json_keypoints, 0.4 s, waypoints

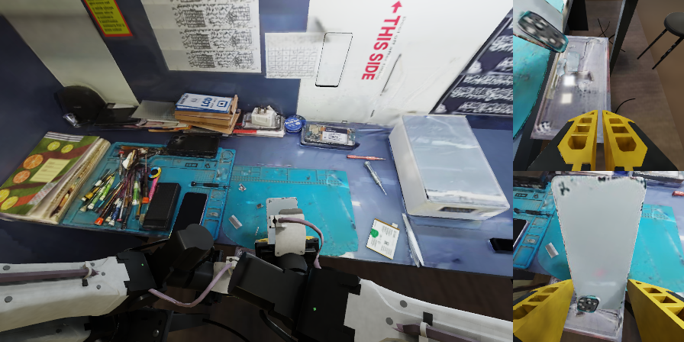R 187 -26 74, 68 10 -73, 15 -99 0, 67. L 107 71 -3, 0 -70 -72, -100 -1 1, 4. Camera 56 -2 560, 53 9 -84, 10 -99 -5
{"right": {"points": [105.8, -37.8, 161.2, 180.4, 17.4, 73.5, 193.5, -68.8, 73.8]}, "left": {"points": [107.1, 154.5, 83.0, 95.1, 70.7, -2.9, 119.3, 70.9, -3.1]}}

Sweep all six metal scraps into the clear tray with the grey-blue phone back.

{"right": {"points": [171.9, -13.9, 177.3, 246.5, 35.5, 90.5, 259.8, -30.6, 90.5]}, "left": {"points": [106.9, 154.6, 82.9, 97.1, 70.9, -3.1, 117.1, 71.1, -3.2]}}
